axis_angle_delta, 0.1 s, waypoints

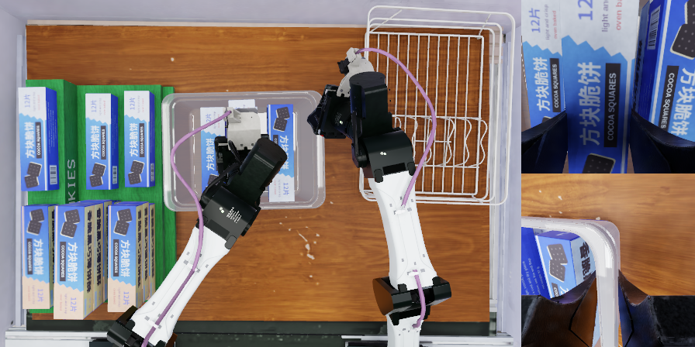R 561 -110 109, 44 39 -81, 3 -90 -42, 17. L 473 41 115, 55 4 -83, 6 -100 -1, 51. Camera 452 8 971, -2 0 -100, 2 -100 0

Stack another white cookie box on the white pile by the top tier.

right position: 0.0 -0.1 -0.3; rotation: -0.87 0.36 -0.35 1.4; gripper: 0.0
left position: -0.2 4.3 3.7; rotation: 0.12 -0.23 -0.97 0.5; gripper: 1.1
